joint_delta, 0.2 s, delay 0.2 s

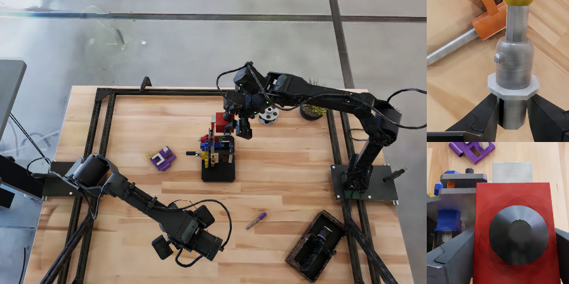R joints -24 101 86 -41 -14 -20, 150 -25 194, 0 60 -80, 100 0 0, 46. L joints -28 124 100 -71 -3 -156, -182 107 64, 9 6 -99, 60 -80 0, 18. Camera -300 14 1030, 41 1 -91, 1 -100 0

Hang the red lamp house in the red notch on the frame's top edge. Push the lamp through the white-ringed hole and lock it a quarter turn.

R500500501499501500455 L496498498503490695482
